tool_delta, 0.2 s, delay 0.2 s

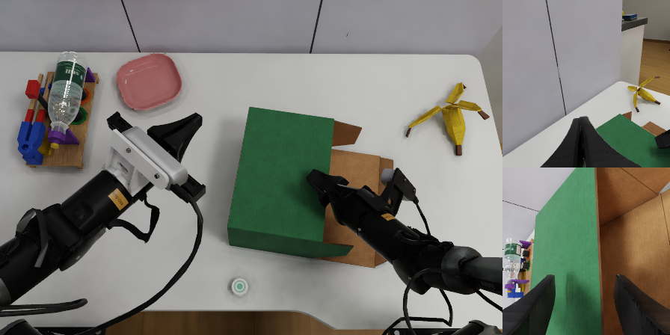R 131 730 282, -52 47 72, 57 81 -12, 49. L -73 548 299, 65 12 75, 75 1 -66, 0. Camera 856, 1 92 39, 100 -1 0

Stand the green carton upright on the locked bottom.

R502470519503502499498 L503500501499501500500
